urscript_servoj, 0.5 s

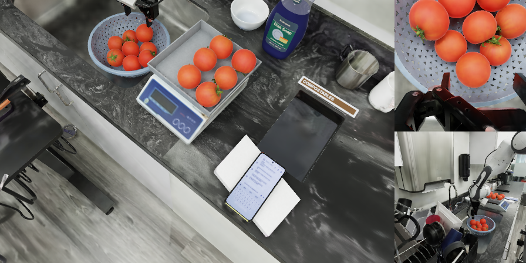R joints -11 44 -5 -109 7 151 -29, 588 -162 -14, -2 0 -100, -13 99 1, 79. Camera 135 -717 672, 35 22 -91, 63 -78 6
servoj([-0.1846, 0.7603, -0.0809, -1.9053, 0.1166, 2.6360, -0.5056])
rq_move(28)

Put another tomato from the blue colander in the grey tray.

servoj([-0.2016, 0.9098, -0.0596, -1.8108, 0.1303, 2.7149, -0.5111])
